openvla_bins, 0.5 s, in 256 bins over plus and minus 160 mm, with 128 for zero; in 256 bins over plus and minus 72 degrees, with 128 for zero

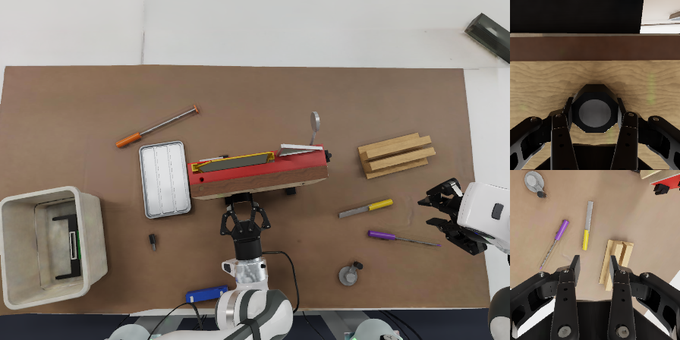R 359 86 554, -6 5 100, -40 -92 3, 39. L -38 78 749, -14 -98 12, -99 13 -4, 51. Camera 885, 3 -13 -99

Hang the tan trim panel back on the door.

128 128 128 128 128 128 115 128 128 128 128 128 128 34
